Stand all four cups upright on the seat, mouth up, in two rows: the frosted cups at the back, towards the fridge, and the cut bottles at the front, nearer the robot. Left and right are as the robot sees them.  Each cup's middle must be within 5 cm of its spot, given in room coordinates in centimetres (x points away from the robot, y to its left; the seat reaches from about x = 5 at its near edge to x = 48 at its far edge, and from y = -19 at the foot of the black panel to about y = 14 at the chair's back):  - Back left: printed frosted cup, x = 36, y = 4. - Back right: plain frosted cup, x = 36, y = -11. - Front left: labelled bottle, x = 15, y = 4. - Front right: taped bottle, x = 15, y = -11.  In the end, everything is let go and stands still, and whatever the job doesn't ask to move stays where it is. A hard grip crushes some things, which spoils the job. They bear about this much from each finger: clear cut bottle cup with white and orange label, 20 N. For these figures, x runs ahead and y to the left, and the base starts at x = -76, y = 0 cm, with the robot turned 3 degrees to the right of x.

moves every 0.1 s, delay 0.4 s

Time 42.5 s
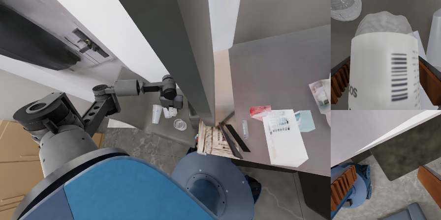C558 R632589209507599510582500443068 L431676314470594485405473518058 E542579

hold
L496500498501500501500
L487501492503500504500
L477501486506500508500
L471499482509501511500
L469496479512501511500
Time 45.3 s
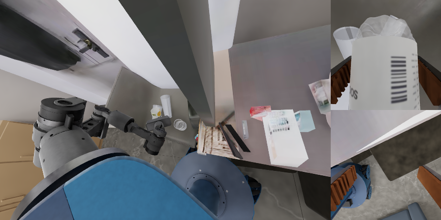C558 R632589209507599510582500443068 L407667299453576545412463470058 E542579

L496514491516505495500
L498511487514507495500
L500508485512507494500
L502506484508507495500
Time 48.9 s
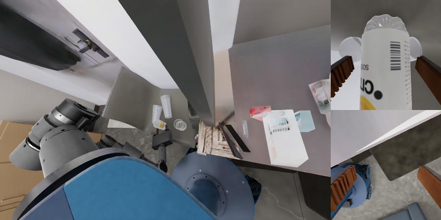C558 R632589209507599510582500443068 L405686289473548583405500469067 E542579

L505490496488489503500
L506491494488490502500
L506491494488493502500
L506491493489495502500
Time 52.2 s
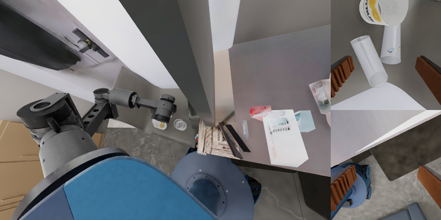C558 R632589209507599510582500443068 L417657307446583513417445507067 E542579

L494509499494498502500
L488516498488496503500
L485521497484492502500
L485523497482489500500
L490524498481486496500
L497523502482483492500
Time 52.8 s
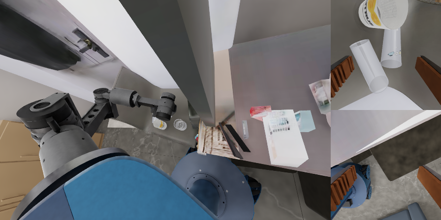C558 R632589209507599510582500443068 L415660306445583506418444510067 E542579

L504520509486481489500
L510517516490481486500
L513514522494483485500
L513511526498485486500
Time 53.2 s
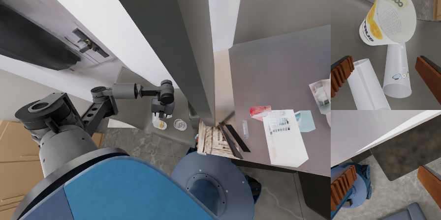C558 R632589209507599510582500443068 L410670305449582473414450511067 E542579

L510507523501488489500
L506503515501493494500
L502501506500497498500
hold
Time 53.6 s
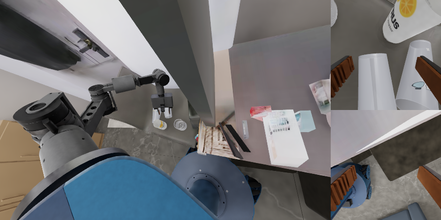C558 R632589209507599510582500443068 L415678314481585451404473491067 E542579

hold
hold
hold
L499505500
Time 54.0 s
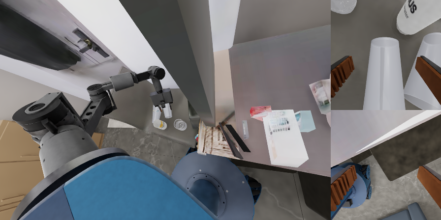C558 R632589209507599510582500443068 L417679318488586450404478484067 E542579

L497510501
L497512500
L498513500
L498513500
L497513500
L497513500
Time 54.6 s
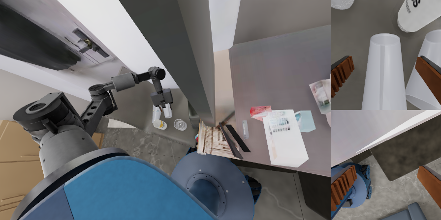C558 R632589209507599510582500443068 L416682318489586451404478484067 E542579

L498513500
L498512500
L498510500
L499507500
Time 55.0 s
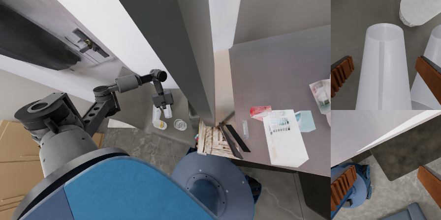C558 R632589209507599510582500443068 L415687318489586451404478484067 E542579

L500506500
L500505500
L500503500
L500501500500501500495
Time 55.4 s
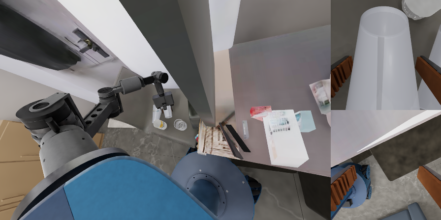C558 R632589209507599510582500443068 L414692319489586451404478484067 E542579

L500500500500501500495
L500500499500500500492
L500500499500500500492
L500500500500500500492
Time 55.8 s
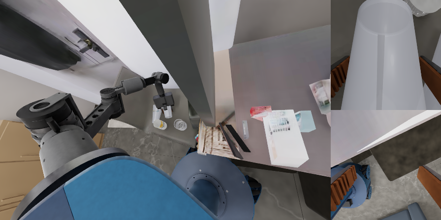C558 R632589209507599510582500443068 L414694319489586451404478484064 E542579

L500500500500500500495
L500500500500500500495
L501495501500500500506
L501489501
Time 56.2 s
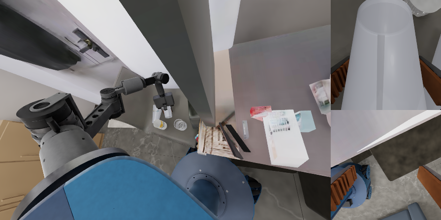C558 R632589209507599510582500443068 L413694319488586451404478484062 E542579

L499487501
L499487500
L496488499503503504500
L493489498505506507500
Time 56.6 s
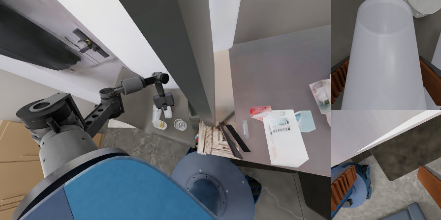C558 R632589209507599510582500443068 L414692319488586451404478485062 E542579

L493490500507508508500
L495490502509509509500
L499490505511509507500
L502491507513508506500
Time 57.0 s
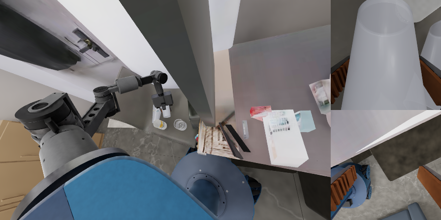C558 R632589209507599510582500443068 L413687318483587453404475487062 E542579

L504491508512507504500
L506491507510506502500
L507492506509504501500
L508493506508504500500
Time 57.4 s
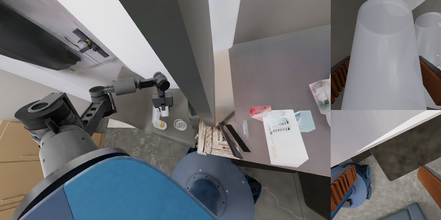C558 R632589209507599510582500443068 L411683319468590470407465494062 E542579

L509493506508503500500
L509493506508502499500
L509493505507503499500
L509492505507503499500
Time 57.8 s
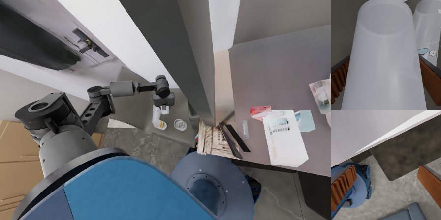C558 R632589209507599510582500443068 L415679323464593489407463495062 E542579

L506495503504501499500
L501499501
hold
hold
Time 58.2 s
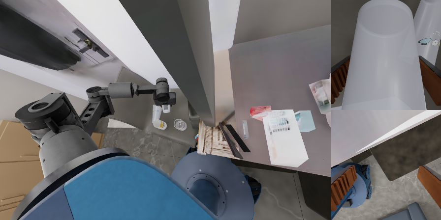C558 R632589209507599510582500443068 L419676325465594499407465495062 E542579

L500501501
L499503505503500500500
L497505510506500501500
L496507515508500502500
L497509519511500502500
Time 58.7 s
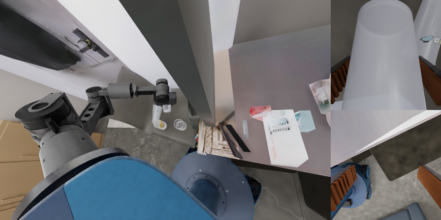C558 R632589209507599510582500443068 L420675325465594501406465495062 E542579

L497509522513501502500
L498509523514502501500
L500509524515502500500
L502508524516502500500
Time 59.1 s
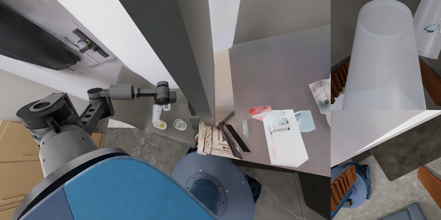C558 R632589209507599510582500443068 L418678330463592511407464490062 E542579

L505506522517504500500
L509505520517505499500
L512504517517506497500
L515503513516507496500
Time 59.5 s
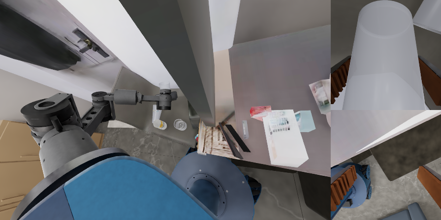C558 R632589209507599510582500443068 L417681341463587532407466484061 E542579

L518502509515508495500
L522501504514509494500
L524500500513509494500
L524500496511509494500
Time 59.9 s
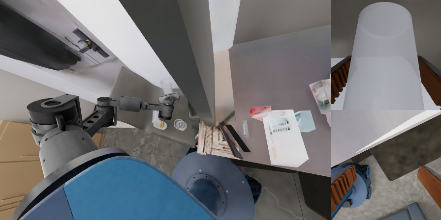C558 R632589209507599510582500443068 L422683350469576557405474483061 E542579

L524500492509509494500
L524499490508509494500
L522500488506509495500
L519500488505508495500
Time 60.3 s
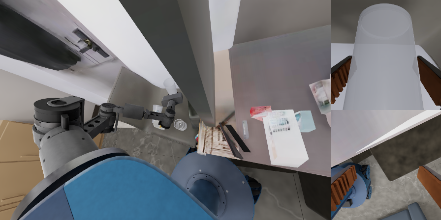C558 R632589209507599510582500443068 L431683351484564575401487491061 E542579

L515500489504506496500
L511500491502504497500
L507500495501502498500
L502500499
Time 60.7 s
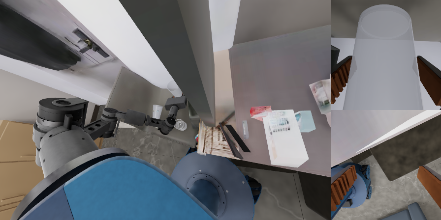C558 R632589209507599510582500443068 L441683347500556583400496503061 E542579

hold
hold
hold
hold
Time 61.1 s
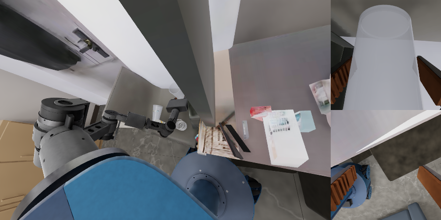C558 R632589209507599510582500443068 L445683344506554584400500508061 E542579

L500503500
L500507499
L501509499
L501509500
L500507499
L500506499
L501505500
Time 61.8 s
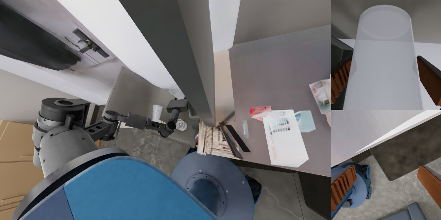C558 R632589209507599510582500443068 L445685344506554584400500508061 E542579

L501503500
L500501500500500500514
L500500500500500500507
hold
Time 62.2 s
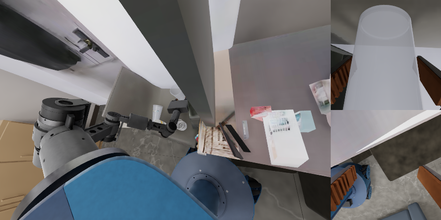C558 R632589209507599510582500443068 L445688344506554584400500508061 E542579

hold
hold
hold
L500497495
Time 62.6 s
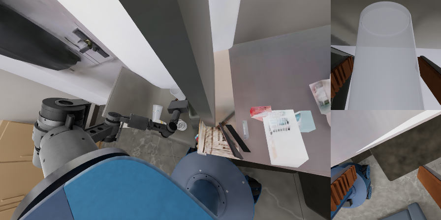C558 R632589209507599510582500443068 L445688344506554584400500508067 E542579

L500495491
L500494490
L500493490
L500493490
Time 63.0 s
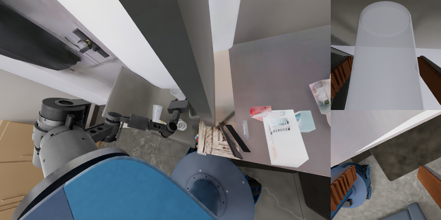C558 R632589209507599510582500443068 L445688343506554584400500508067 E542579

L499493490
L498493490499502502500
L497494491498503504500
L494494492495504507500
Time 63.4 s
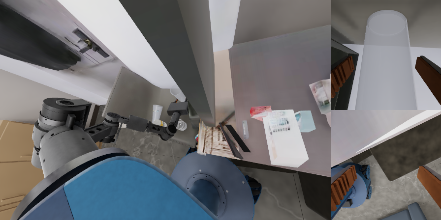C558 R632589209507599510582500443068 L445685338506554584400501507067 E542579

L493493492492506510500
L494493493492508510500
L496494494492509509500
L496494493491509509500
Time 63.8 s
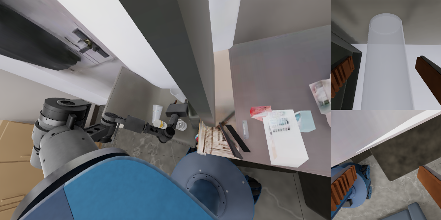C558 R632589209507599510582500443068 L444683334507556582401496511067 E542579

L496493493492510509500
L497492492492510508500
L498492491492510507500
L499496496496505503500
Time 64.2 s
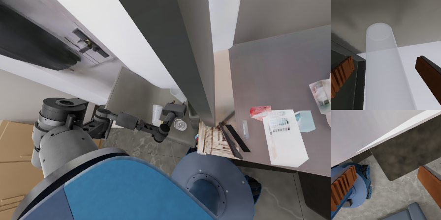C558 R632589209507599510582500443068 L442680331507567574405483525067 E542579

hold
hold
hold
hold
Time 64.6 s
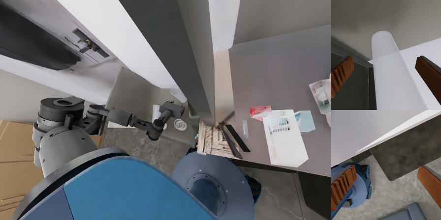C558 R632589209507599510582500443068 L441677327509576564412476541067 E542579

L498500501500500501500
L493502503499499503500
L487504505496499505500
L481504506494499506500
L476505507493497507500
L473505507492497508500
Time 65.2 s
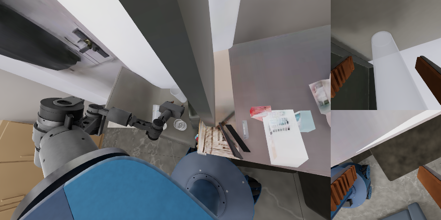C558 R632589209507599510582500443068 L440677327509577563412476541067 E542579

L471503505490497508500
L470501502488497507500
L471500499487496506500
L473498497487496505500
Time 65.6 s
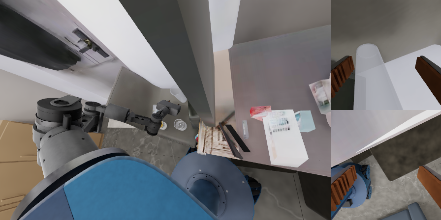C558 R632589209507599510582500443068 L431680330498583556414470541067 E542579

L477496494487496503500
L481494492487496501500
L486493490488496500500
L490491489489497499500
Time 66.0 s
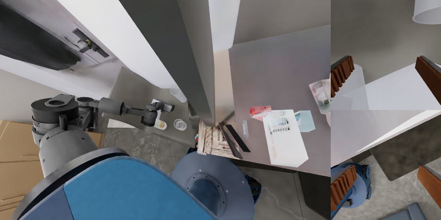C558 R632589209507599510582500443068 L418680330487591539415469543067 E542579

L493491488489497498500
L496492490491497498500
L499493491493498498500
L500494493495498498500
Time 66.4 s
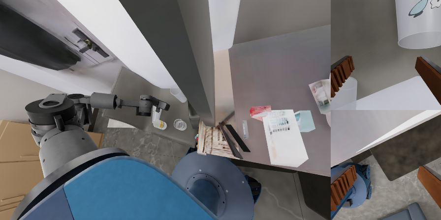C558 R632589209507599510582500443068 L411677326484597520414476545067 E542579

L500496497497499498500
L500499499
hold
hold
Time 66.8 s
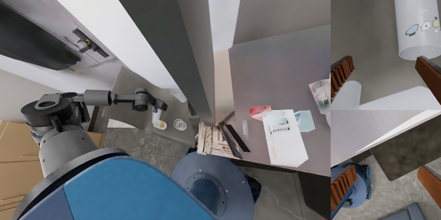C558 R632589209507599510582500443068 L410674321486599507412484544067 E542579

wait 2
L496502499499499501500
L485506495495496504500
L474510491491493506500
L468512486488490506500
L466511481485488506500
